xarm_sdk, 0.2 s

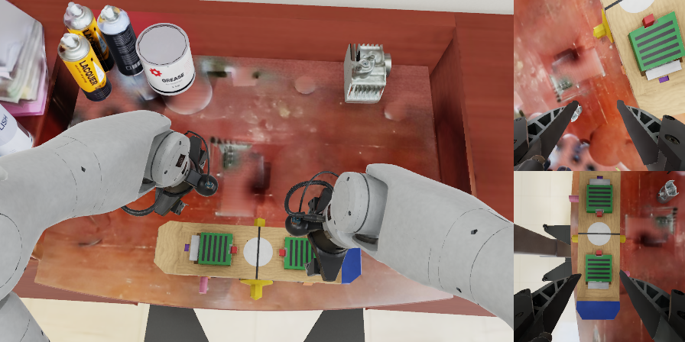R 300 -90 149, 0 25 -97, 100 1 1, 70. L 411 130 116, 15 -10 -98, -92 36 -18, 70. Camera 103 -12 972, 38 2 -93, 6 -100 0
right.set_servo_cartesian([299.5, -89.7, 148.8, 179.7, -14.3, 90.5])
right.set_gripper_position(722)
left.set_servo_cartesian([410.9, 129.9, 116.3, -169.8, -2.3, -112.0])
left.set_gripper_position(720)

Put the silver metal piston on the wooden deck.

right.set_servo_cartesian([299.5, -89.7, 148.9, 179.7, -14.3, 90.3])
right.set_gripper_position(728)
left.set_servo_cartesian([458.3, 146.2, 92.0, -170.4, 5.9, -125.5])
left.set_gripper_position(728)
